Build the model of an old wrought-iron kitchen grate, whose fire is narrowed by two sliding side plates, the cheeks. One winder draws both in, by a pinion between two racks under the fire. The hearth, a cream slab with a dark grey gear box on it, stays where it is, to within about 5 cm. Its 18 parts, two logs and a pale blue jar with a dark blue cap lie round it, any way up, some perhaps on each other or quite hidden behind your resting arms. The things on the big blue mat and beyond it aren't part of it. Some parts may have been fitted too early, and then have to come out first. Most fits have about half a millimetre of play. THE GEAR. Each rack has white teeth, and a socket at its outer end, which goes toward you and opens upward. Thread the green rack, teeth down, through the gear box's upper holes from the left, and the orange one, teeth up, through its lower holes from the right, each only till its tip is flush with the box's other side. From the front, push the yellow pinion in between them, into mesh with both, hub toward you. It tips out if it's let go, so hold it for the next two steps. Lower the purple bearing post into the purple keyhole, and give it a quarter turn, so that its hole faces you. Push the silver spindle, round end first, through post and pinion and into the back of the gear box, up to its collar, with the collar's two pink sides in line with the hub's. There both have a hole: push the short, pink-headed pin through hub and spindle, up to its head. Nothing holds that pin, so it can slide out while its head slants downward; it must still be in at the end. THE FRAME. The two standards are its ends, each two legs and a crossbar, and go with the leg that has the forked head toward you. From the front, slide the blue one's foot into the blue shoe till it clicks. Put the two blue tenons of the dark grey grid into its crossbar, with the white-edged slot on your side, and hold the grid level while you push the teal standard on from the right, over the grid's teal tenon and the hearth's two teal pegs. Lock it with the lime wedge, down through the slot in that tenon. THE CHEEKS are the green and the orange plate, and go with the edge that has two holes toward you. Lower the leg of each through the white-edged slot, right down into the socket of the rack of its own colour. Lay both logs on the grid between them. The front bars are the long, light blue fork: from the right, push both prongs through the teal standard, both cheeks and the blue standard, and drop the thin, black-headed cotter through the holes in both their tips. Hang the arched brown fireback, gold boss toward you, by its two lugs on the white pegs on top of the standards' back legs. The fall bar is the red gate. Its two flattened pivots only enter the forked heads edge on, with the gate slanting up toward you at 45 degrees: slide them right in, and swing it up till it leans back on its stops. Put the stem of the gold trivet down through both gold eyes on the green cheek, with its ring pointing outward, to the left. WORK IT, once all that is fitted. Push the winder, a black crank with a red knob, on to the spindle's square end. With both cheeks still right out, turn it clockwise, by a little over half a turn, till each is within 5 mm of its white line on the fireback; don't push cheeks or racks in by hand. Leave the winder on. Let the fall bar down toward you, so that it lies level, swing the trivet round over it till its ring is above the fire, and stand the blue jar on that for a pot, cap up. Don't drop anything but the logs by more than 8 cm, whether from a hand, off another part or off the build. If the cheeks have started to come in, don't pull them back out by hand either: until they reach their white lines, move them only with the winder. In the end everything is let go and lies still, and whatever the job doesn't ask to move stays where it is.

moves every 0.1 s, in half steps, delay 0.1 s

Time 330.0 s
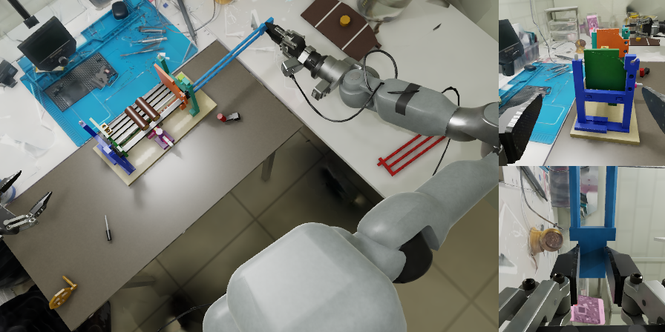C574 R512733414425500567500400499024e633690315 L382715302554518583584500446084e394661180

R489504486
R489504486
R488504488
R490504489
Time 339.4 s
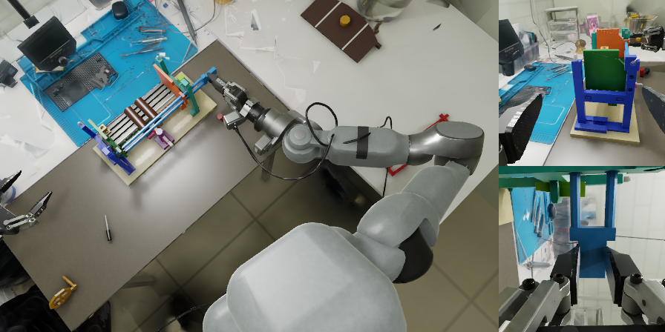C574 R473733376425499566500400499024e620716317 L382715302554518583584500446084e394661180

R497504496
R497504496
R495504496
R493504492e495522487
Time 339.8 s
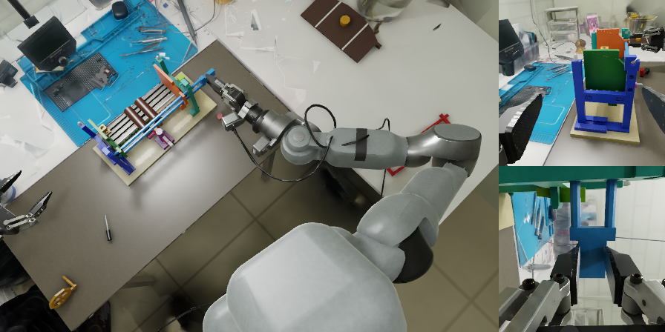C574 R472733375425499566500400499024e619718316 L382715302554518583584500446084e394661180

R492504489e494526484
R494504493
R494504493
R491504491
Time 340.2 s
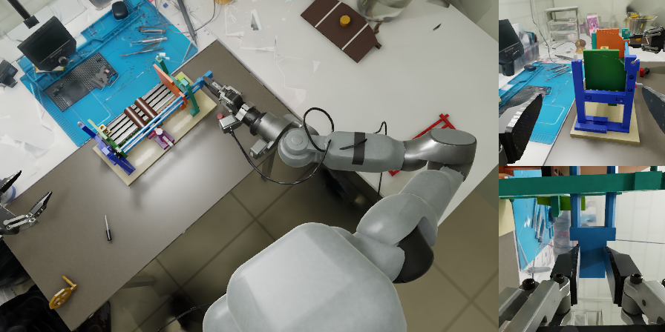C574 R471733373425499566500400499024e618722315 L382715302554518583584500446084e394661180

R493504492
R493504492e495524482
R491504491e492530479
R494504495
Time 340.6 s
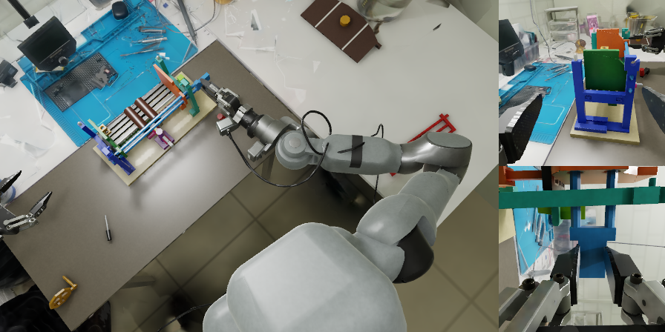C574 R469733372425499566499400498024e617725313 L382715302554518583584500446084e394661180

R494504493
R493504492
R493504490e493526481
R494504493e494528475
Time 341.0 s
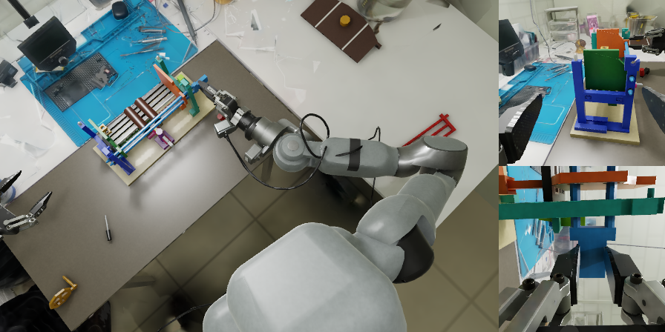C574 R467733370425499566500400499024e616728312 L382715302554518583584500446084e394661180

R498504499
R499504497
R497504496
R497504496e495522478
